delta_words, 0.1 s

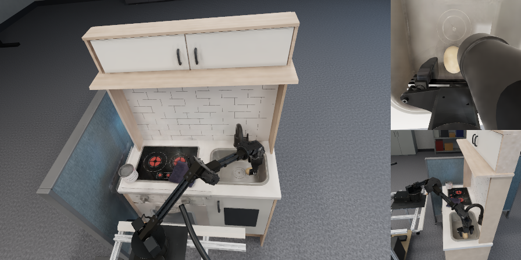R 140 842 539, -2 100 10, 5 -10 99, 55. Camera 829, -9 73 67, 99 12 0

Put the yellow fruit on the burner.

R left 2 down 20 away 1 tipaway 0 open 1
